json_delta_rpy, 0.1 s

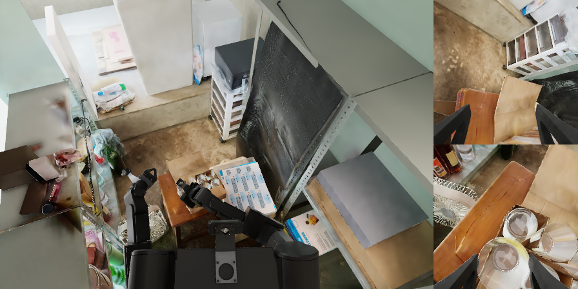R 394 152 102, 43 50 -75, 81 -58 8, 49. L 478 319 144, 85 -23 -48, 22 -67 71, 66. Camera -110 39 1289, 55 -3 -84, -3 -100 2

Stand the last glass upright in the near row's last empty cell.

{"right": {"position": {"x": 0.5, "y": -0.3, "z": -2.6}, "rotation": {"roll": 0.4, "pitch": 0.4, "yaw": -1.0}, "grip": 0.39}}
